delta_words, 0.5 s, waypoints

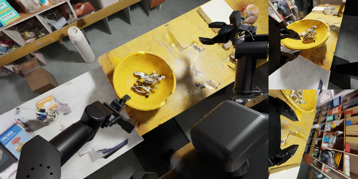R 397 790 565, -64 58 50, 60 -2 80, 103. L -44 857 163, 32 85 42, -51 53 -68, 50. Camera 1153, 0 97 26, 100 0 0

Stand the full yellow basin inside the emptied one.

L left 26 up 34 near 37 tipnear 1 ccw 1 open 5
